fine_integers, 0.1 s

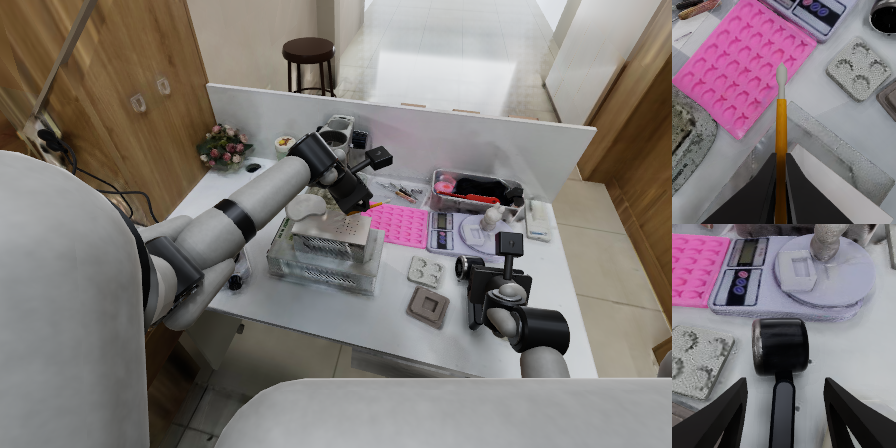R 468 -252 98, 81 -12 -58, -15 -99 0, 48. L 597 0 173, 23 -50 -84, -91 -40 -1, 6. Base. Camera 62 58 679, 69 1 -72, 0 -100 -1
46823,-25214,9774,27218,-1972,14069,4783,59746,-18,17265,23035,-15070,6917,554,0,0,0

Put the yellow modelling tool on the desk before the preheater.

46827,-25218,9777,27206,-1965,14085,4761,59696,359,18700,22889,-15012,7235,0,-2,0,0
